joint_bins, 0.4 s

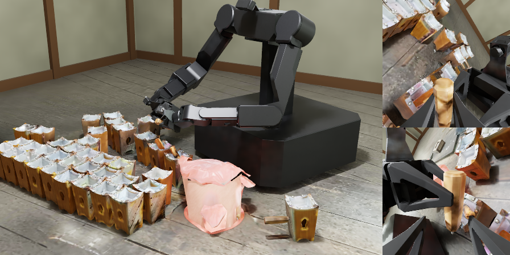R joints -18 31 33 -77 -84 27 46, 423 -114 259, 27 89 -37, 50 -46 -73, 55. L joints 26 -6 -39 72 67 -9 -43, 458 -98 270, 26 -88 -40, -51 -47 72, 22. Camera 1383 1485 916, -53 -78 -34, -83 56 0

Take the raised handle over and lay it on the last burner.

126 124 130 131 130 129 127 39 128 128 128 128 128 128 128 0
